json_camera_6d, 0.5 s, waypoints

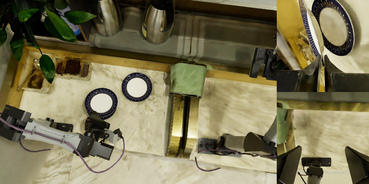R 459 -72 830, 4 -23 97, 99 11 -1, 87. L -192 101 1004, 21 -56 80, -18 78 60, 6. Camera 1087, 0 -24 -97
{"right": {"position": [0.459, -0.072, 0.830], "rotation": [0.106, -0.968, -0.229, 0.994, 0.112, -0.014], "gripper": 0.087}, "left": {"position": [-0.192, 0.101, 1.004], "rotation": [0.961, 0.269, -0.066, -0.178, 0.781, 0.598], "gripper": 0.006}}

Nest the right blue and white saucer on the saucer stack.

{"right": {"position": [0.458, -0.072, 0.830], "rotation": [0.106, -0.968, -0.229, 0.994, 0.112, -0.013], "gripper": 0.087}, "left": {"position": [-0.194, 0.106, 1.015], "rotation": [0.961, 0.271, -0.060, -0.181, 0.776, 0.605], "gripper": 0.000}}
